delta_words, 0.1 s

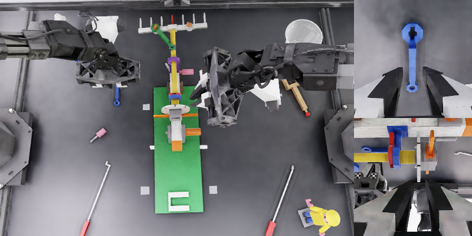R 27 629 227, -58 82 -1, 4 1 -100, 12. L -171 761 313, -1 100 0, 100 1 1, 21. Camera 800, -1 96 29, 100 1 0

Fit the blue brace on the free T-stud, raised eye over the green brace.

R right 0 tipaway 0 open 1 L down 18 near 1 tipaway 0 open 1
